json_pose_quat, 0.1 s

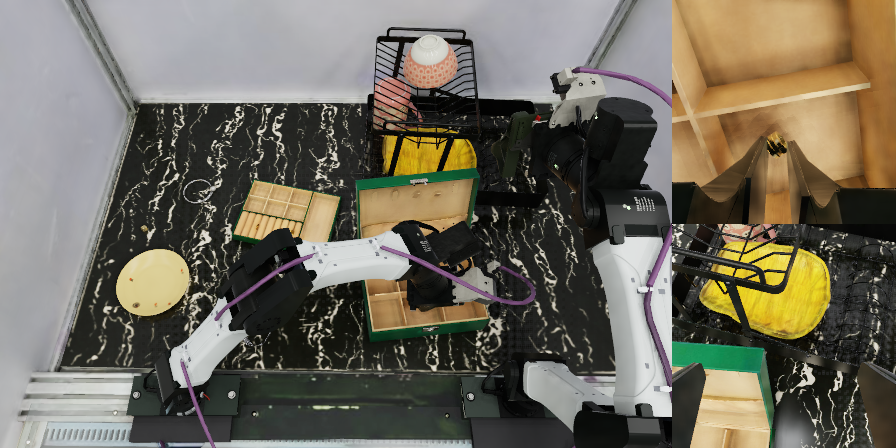R 325 -273 346, 90 23 -37, 23 -97 -5, 84. L 175 -152 29, -6 -38 -92, -99 10 2, 10. Camera -173 8 942, 51 2 -86, 1 -100 -2
{"right": {"position": [0.325, -0.273, 0.346], "rotation": [0.087, -0.823, -0.079, -0.556], "gripper": 0.084}, "left": {"position": [0.175, -0.152, 0.029], "rotation": [0.154, 0.660, -0.725, 0.125], "gripper": 0.010}}

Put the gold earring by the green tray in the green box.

{"left": {"position": [0.173, -0.160, 0.027], "rotation": [0.156, 0.661, -0.721, 0.136], "gripper": 0.000}}
